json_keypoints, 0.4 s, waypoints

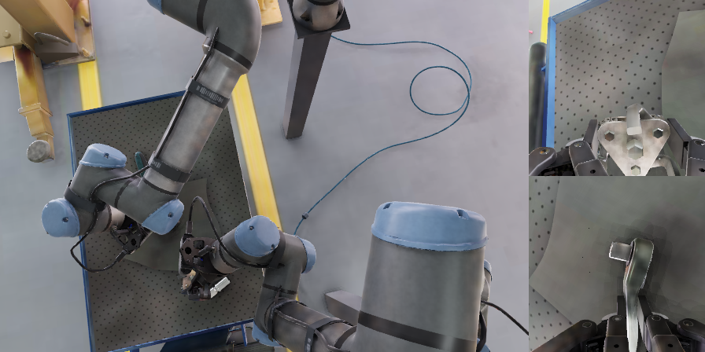R 558 22 22, -40 -9 -91, 78 48 -39, 13. L 508 212 69, 65 16 -74, -14 -93 -33, 60. Camera 314 215 995, -5 -23 -97, -98 21 0
{"right": {"points": [606.4, 32.9, 131.5, 545.4, 14.1, 28.5, 571.0, 29.7, 15.7]}, "left": {"points": [429.9, 192.7, 158.3, 502.6, 175.1, 56.3, 513.7, 249.4, 82.4]}}

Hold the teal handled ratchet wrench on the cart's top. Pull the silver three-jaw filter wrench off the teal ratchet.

{"right": {"points": [606.5, 32.9, 131.7, 550.4, 17.2, 26.2, 566.1, 26.7, 18.4]}, "left": {"points": [468.7, 212.2, 170.6, 520.9, 208.7, 60.8, 527.7, 246.1, 69.8]}}
